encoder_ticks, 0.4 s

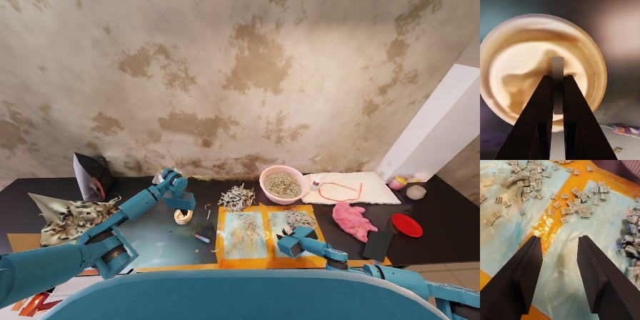R joints 118 -62 9 106 -1 -58 -123, 408 -196 83, 55 33 -76, 52 -85 1, 29. L joints -120 -87 133 -70 -23 91 -30, 544 301 57, 0 -1 -100, -15 -99 1, 7. Torso joints 345. Base. Camera 58 2 857, 76 0 -65, 0 -100 0
3388,1342,2148,3257,2034,1384,644,29,677,1060,3562,1254,1789,3079,1708,7,345,0,0,2048

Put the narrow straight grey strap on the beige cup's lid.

3388,1342,2148,3257,2034,1384,644,29,677,1058,3563,1259,1793,3078,1708,15,345,0,0,2048
